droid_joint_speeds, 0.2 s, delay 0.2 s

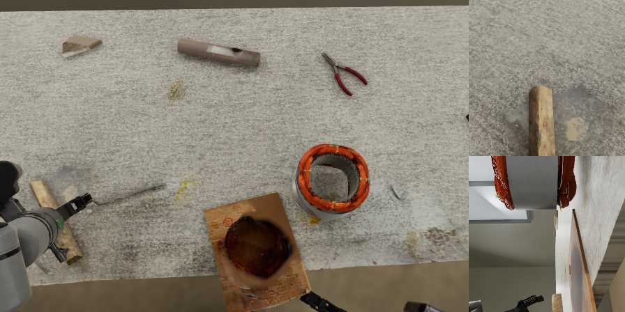R joints -26 111 -80 -63 -62 -103 141, 170 -152 6, 49 87 0, 0 0 -100, 66. L joints -44 -49 111 133 105 101 -292, 305 317 79, 34 24 -91, 57 -82 1, 66. Camera 173 -8 758, 35 2 -94, 5 -100 0

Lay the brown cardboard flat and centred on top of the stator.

[-0.04, -0.05, -0.36, -0.16, 0.18, 0.32, -0.02, 0.00, 0.34, 0.11, -0.09, 0.01, 0.10, -0.21, 0.20, 0.00]
